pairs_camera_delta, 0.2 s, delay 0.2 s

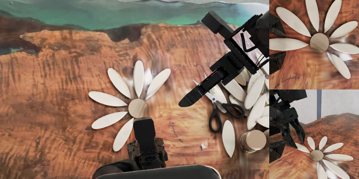R 125 34 1033, -65 60 46, 41 -24 88, 29. L 28 148 1164, -6 -22 97, 99 -17 2, 37. Camera 1187, 0 -16 -99

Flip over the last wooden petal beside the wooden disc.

R: position x=+0 y=+1 z=-1 rotation rx=-0.2 ry=-0.1 rz=+0.0 grip=+1 | L: position x=-2 y=-1 z=-5 rotation rx=+0.0 ry=-0.5 rz=-0.3 grip=+2
